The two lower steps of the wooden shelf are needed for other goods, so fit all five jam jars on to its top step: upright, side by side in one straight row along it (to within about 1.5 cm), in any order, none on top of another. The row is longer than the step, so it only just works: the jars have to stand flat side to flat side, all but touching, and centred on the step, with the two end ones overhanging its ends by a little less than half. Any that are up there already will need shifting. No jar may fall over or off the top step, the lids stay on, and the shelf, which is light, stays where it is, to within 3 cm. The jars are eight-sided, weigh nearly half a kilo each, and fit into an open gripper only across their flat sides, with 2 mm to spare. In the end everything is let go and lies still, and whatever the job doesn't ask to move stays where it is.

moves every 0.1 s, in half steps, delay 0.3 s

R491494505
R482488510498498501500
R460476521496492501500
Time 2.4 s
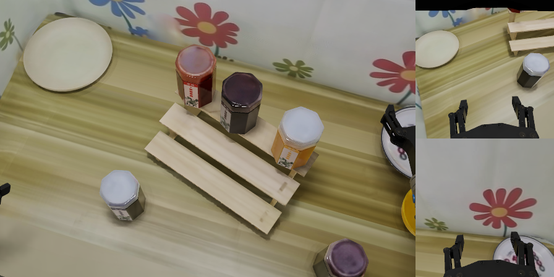C566 R590672341510528595599501489072e565666200 L413675313552557564578500437073e406646196

R447466527494490502500
R436462530492488502500
R434462531492486502500
R434464531492486502500e518492547
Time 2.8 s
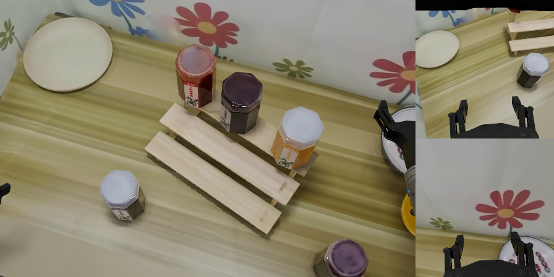C566 R586670343507531595600502492072e565666203 L413675313552557564578500437073e406646196

R458474519494490502500e518492530
R459478517494488500500
R445480519490486501500
R430474526488484502500
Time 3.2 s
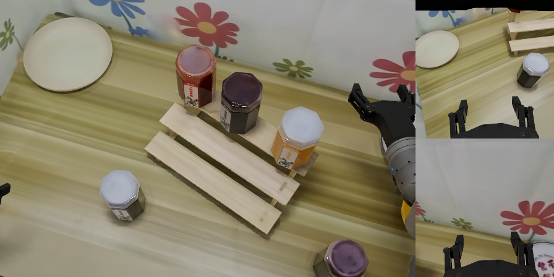C566 R573665349498538593600504500072e566665212 L413675313552557564578500437073e406646196

R453480518492488502500
R455482516494488500500e517486536
R442488516487484500500e518480547
R431482521485482500500
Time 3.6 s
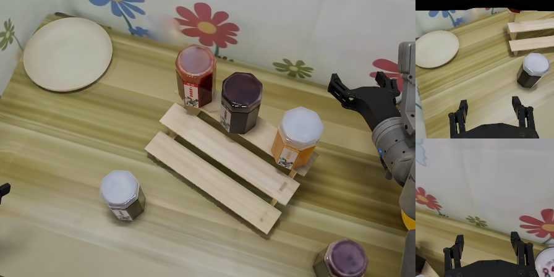C566 R563661352490544589599505509072e568663220 L413675313552557564578500437073e406646196

R457484515492488500500
R452486515494488500500
R440492514487484500500
R424486517485480500500e512464559
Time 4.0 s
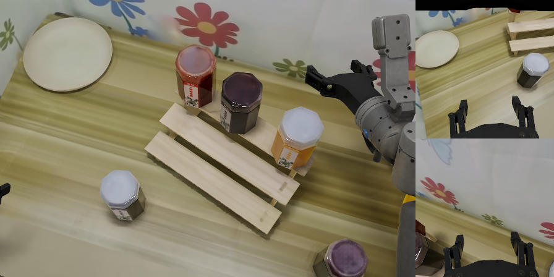C566 R553659355481551584598507518072e570660227 L413675313552557564578500437073e406646196

R454488514491488499500e518472538
R462492514493490496500
R445498513489488497500
R436494516488484493500
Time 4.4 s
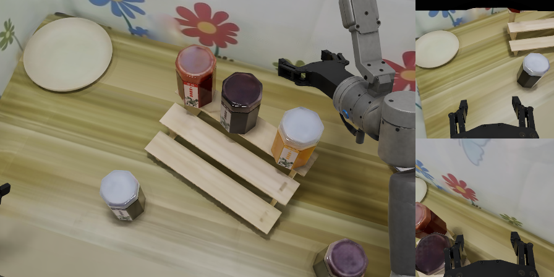C566 R539657358471557577595510529072e571654237 L413675313552557564578500437073e406646196

R462494512494490494500
R464494511494492495500
R442500509491490497500
R429496513490486495500
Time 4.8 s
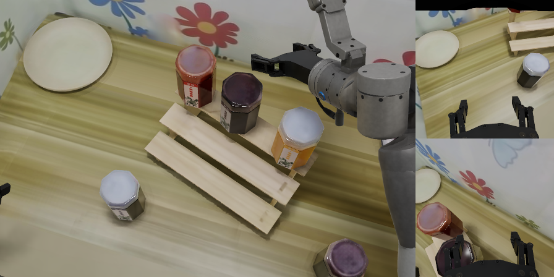C566 R528656360465563569592512537072e577646246 L413675313552557564578500437073e406646196

R457496509495490497500
R457498509497494497500
R444502509495496497500
R435498505496494499500e480468531
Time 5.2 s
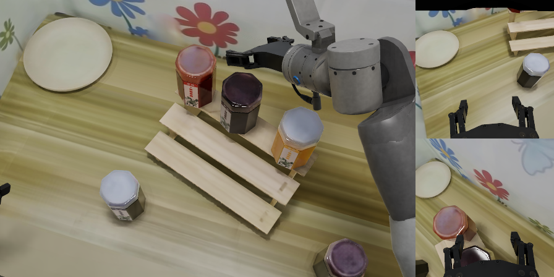C566 R517655361461568563590512543072e576639254 L413675313552557564578500437073e406646196

R456500505498496499500e497468524
R471502507
R473502506
R471500502
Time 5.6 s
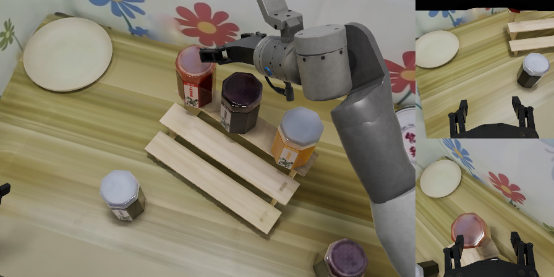C566 R506655363459569559588513546072e572635258 L413675313552557564578500437073e406646196

R478502503e504478511
R482502503e512474513
R495502506
R493502504
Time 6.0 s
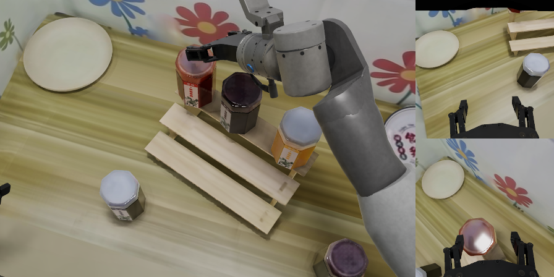C566 R500655363459570559588513546072e569632261 L413675313552557564578500437073e406646196

R486502502
R486502502e510474512
R492502500e518468511
R507500504
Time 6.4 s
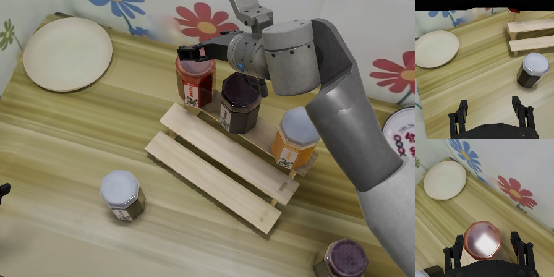C566 R497656364459570559588512546072e570629262 L413675313552557564578500437073e406646196

R507500502
hold
hold
hold
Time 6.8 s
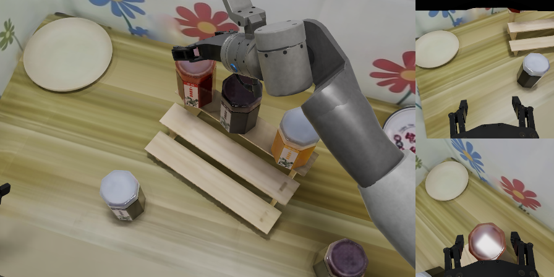C566 R495656364459570559588513546072e572626264 L413675313552557564578500437073e406646196

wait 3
R498506501
R498510499
R496520499500496500500e514482504
R496528499500494500500e518478505
R507524502
R502516501
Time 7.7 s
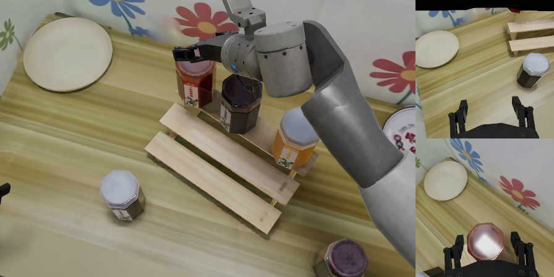C566 R495657364459570559588513546072e572626264 L413675313552557564578500437073e406646196

R498512501
R498516499e507490502
R495516497e507488502
R502514499
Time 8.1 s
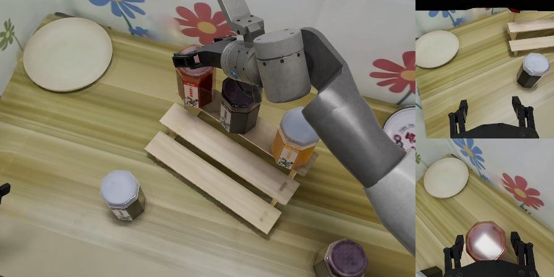C566 R495661364458570558587512548072e574623264 L413675313552557564578500437073e406646196

R497514497
R493514496
R493514496503500495500
R491514497505500490500
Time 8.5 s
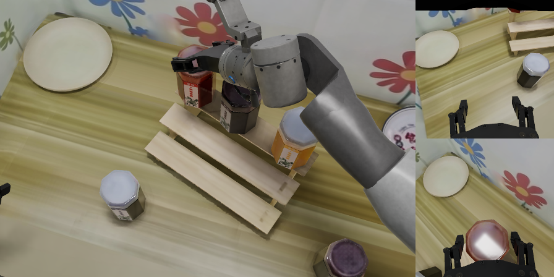C566 R494663363458570558587512548072e575622264 L413675313552557564578500437073e406646196

R493516496507498488500e495492506
R496522495506498486500e497490505
R503522495503498489500
R499510498
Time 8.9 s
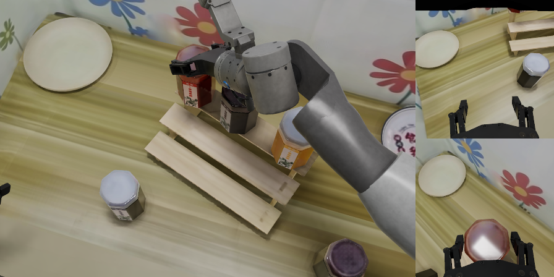C566 R493665364461570561588507548072e574623264 L413675313552557564578500437073e406646196

R498508501501500498500
R500510500
R500510500
R500504500500500500485
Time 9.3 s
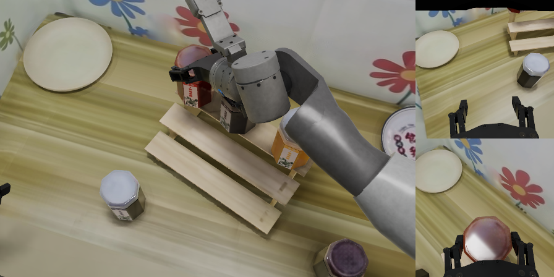C566 R494668363465571562587501549072e574622265 L413675313552557564578500437073e406646196

R500502500500500500486
R500502500500500500488
R500502500500500500488
R500502500500500500488
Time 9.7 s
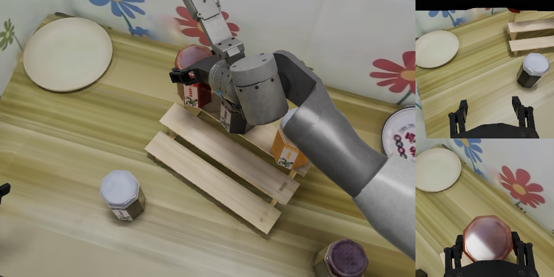C566 R494669363466571562587500549071e574622265 L413675313552557564578500437073e406646196

hold
R500496500
R500492500
R497490503500496500490
R491490505500492500490
R488488508502484499490
R486488509502478501490
R488486510502472501490
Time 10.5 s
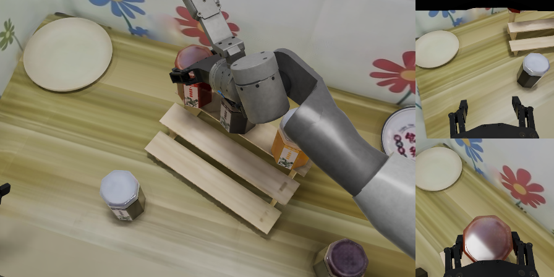C566 R494669363465571561587500550071e574621265 L413675313552557564578500437073e406646196

R493484512502468499490
R496484516502468499490
R492484515504468499490
R491486513504474499490
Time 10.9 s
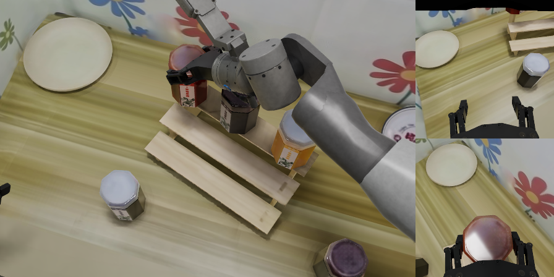C566 R491669363454571553576501565071e573615267 L413675313552557564578500437073e406646196

R491486511502480499490
R492486509502486501490
R492488509502490501490
R494490506
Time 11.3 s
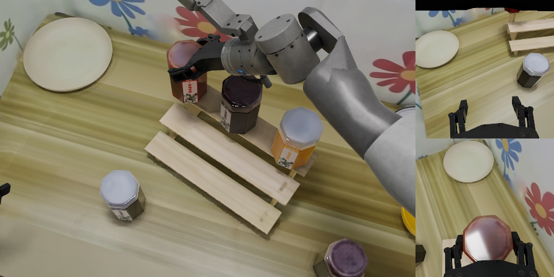C566 R489668365444571542561500580071e571609270 L413675313552557564578500437073e406646196

R495490504
R494488502
R494488502
R494490502
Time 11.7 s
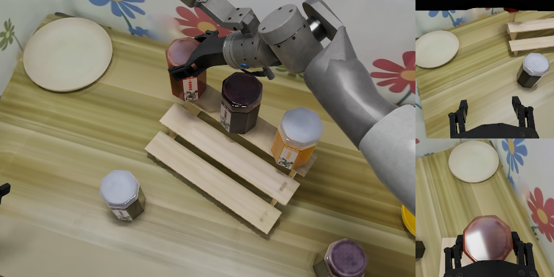C566 R489668366442571539556500583071e568607271 L413675313552557564578500437073e406646196

R494492502
R496494499
R498496501
hold
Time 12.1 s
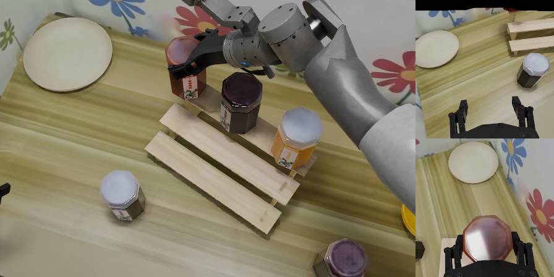C566 R489667366442571540556499583071e568607271 L413675313552557564578500437073e406646196

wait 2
R502506501498504501490
R505512503
R504512499
R502510499
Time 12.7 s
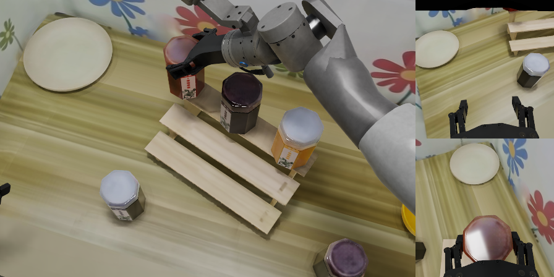C566 R488667366441571540556500583071e568607271 L413675313552557564578500437073e406646196

R499508498
R499510498
R499510498
R500508500499502498514
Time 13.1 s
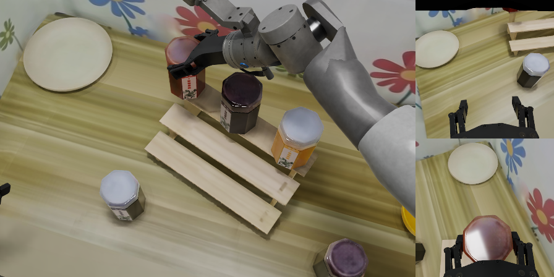C566 R489668366442570540557500582071e568607271 L413675313552557564578500437073e406646196

R500506500
R497504497
R496506495
R498508494
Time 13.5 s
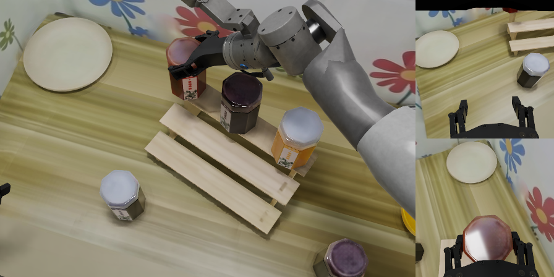C566 R489669366442571541558500582071e567608271 L413675313552557564578500437073e406646196

R499508496
R499506496
R499506496
R501504498
R501504498
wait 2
